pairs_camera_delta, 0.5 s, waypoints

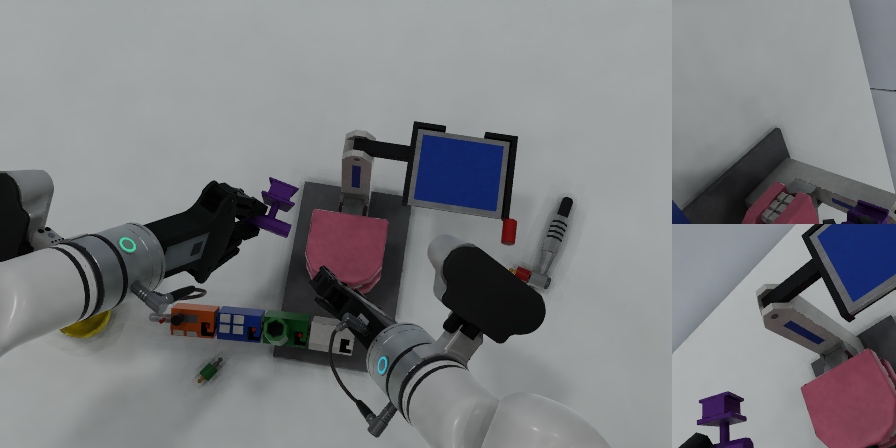R 5 61 929, -33 -29 90, 72 54 44, 29. L -77 -5 906, 55 -21 81, 33 -83 -44, 11. Camera 1029, 0 -33 -94

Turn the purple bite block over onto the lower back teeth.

R: position x=-10 y=-20 z=-24 rotation rx=-4.7 ry=-4.9 rz=+19.9 grip=+1 | L: position x=+17 y=-4 z=-8 rotation rx=-8.1 ry=+1.9 rz=-13.5 grip=-11
